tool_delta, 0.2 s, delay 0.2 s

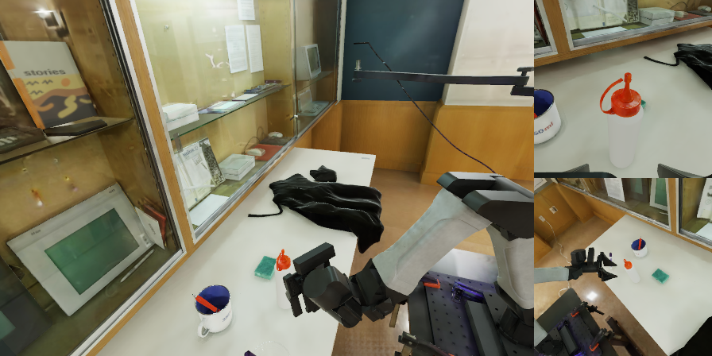R 49 563 460, -46 34 82, 86 -4 51, 74. Camera 707, -3 46 89, 100 7 0

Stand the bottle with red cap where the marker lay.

R517503495499503505499
